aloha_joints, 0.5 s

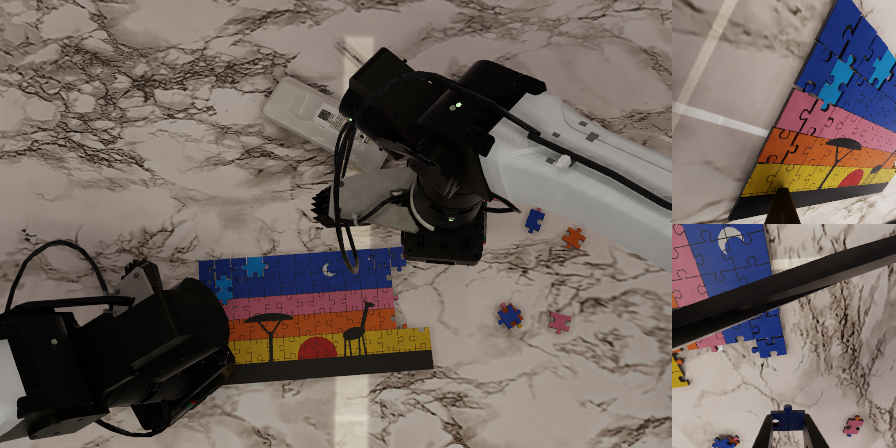R joints 49 120 93 -63 0 -38, 262 -106 52, 0 -1 -100, 100 -7 0, 19. L joints -66 93 41 -10 1 -100, 143 88 17, 20 -43 -88, 52 -71 47, 0. Camera -2 -4 859, 32 -1 -95, 2 -100 2
[-1.146, 1.617, 0.710, -0.176, 0.014, -1.752, 0.00, 0.858, 2.098, 1.618, -1.102, -0.005, -0.661, 0.20]

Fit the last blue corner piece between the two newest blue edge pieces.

[-1.141, 1.626, 0.708, -0.196, 0.021, -1.749, 0.00, 0.893, 2.125, 1.598, -1.048, -0.009, -0.757, 0.17]
